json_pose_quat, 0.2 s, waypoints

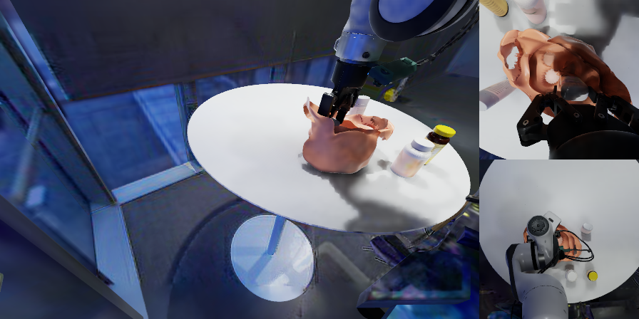R 546 29 86, 0 0 -100, -7 100 0, 75. Camera 293 508 342, 64 -44 -63, -54 -84 3
{"arm": {"position": [0.546, 0.029, 0.086], "rotation": [0.002, 0.033, -0.999, -0.001], "gripper": 0.075}}

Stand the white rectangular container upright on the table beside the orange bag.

{"arm": {"position": [0.547, 0.028, 0.083], "rotation": [0.002, 0.035, -0.999, 0.000], "gripper": 0.034}}
